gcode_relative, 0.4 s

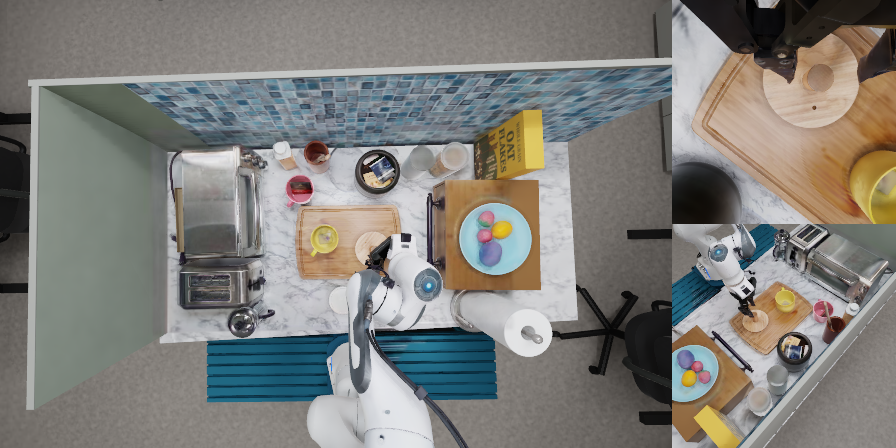R 442 -107 136, 14 13 -98, -63 78 2, 60. Camera 509 24 1061, 4 2 -100, -3 -100 -2

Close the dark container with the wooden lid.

G91 G1 X0.0 Y-0.9 Z-0.6 A0.1 B0.1 C0.1 S59.7
